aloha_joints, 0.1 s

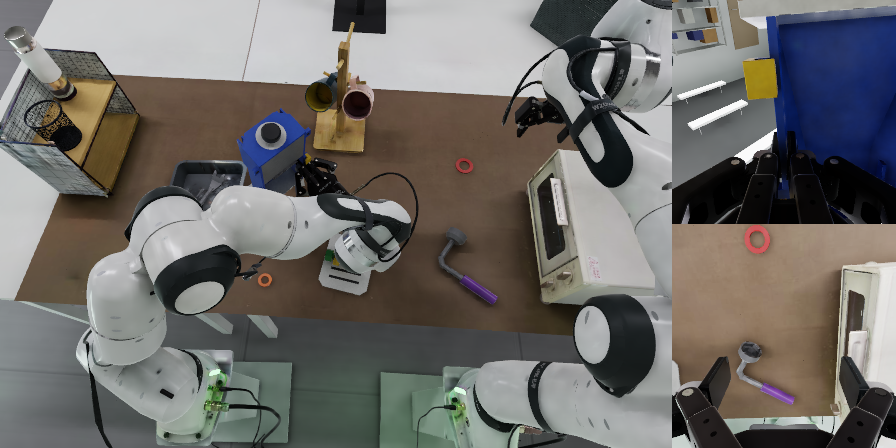R joints 0 -6 -3 -103 2 98 2, 534 -420 319, 2 4 -100, -9 -100 -4, 87. L joints -29 28 -33 -119 97 60 41, 507 132 221, 67 71 22, -73 69 3, 7. Camera -40 12 1045, 41 1 -91, 6 -100 1
[-0.513, 0.488, -0.583, -2.075, 1.686, 1.055, 0.718, 0.08, -0.007, -0.109, -0.058, -1.801, 0.041, 1.712, 0.029, 0.99]

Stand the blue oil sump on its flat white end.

[-0.551, 0.545, -0.598, -2.008, 1.729, 1.110, 0.743, 0.00, -0.007, -0.109, -0.058, -1.801, 0.041, 1.712, 0.029, 0.99]
